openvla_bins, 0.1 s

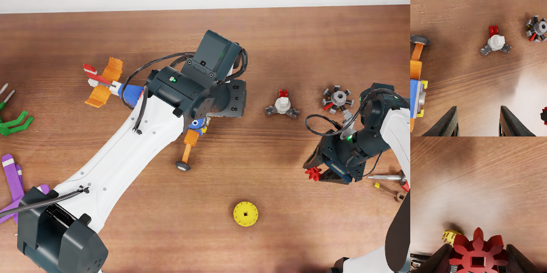R 242 73 839, -46 42 78, 78 61 13, 43. L 53 -75 763, 40 -5 91, 91 11 -39, 34. Camera 904, -1 -36 -93

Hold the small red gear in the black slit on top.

126 123 126 125 125 137 0 137 129 125 129 132 125 90
